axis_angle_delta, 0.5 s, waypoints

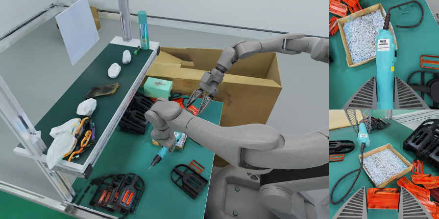R 513 -147 94, 39 62 -68, 85 -53 0, 70. L 585 133 93, -1 -24 -97, -94 34 -7, 37. Camera 426 727 983, 19 -67 -72, -96 -27 0

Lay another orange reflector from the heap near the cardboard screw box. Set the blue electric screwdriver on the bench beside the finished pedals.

right position: -6.7 2.0 -0.8; rotation: -0.01 0.00 1.00 35.5; gripper: 6.0
left position: 0.4 11.1 -1.6; rotation: 0.16 0.66 0.74 5.3; gripper: 0.0
